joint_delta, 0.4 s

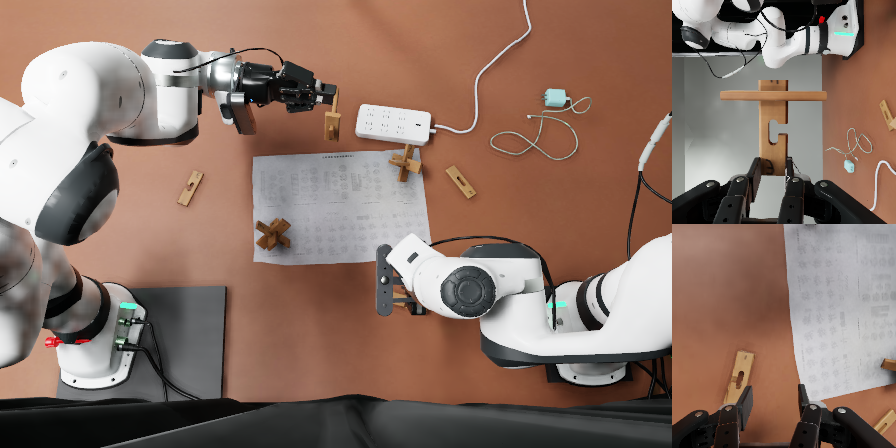R joints 39 -18 52 -160 -7 153 7, 58 -129 142, 28 8 -96, 96 -2 28, 48. L joints 87 -23 -116 -134 -119 85 -130, 374 28 312, -17 -99 0, 1 0 -100, 27. Camera -165 29 1102, 33 -1 -94, -1 -100 1

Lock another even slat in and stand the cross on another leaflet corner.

R650516382404719603463501 L500500500500500500500473
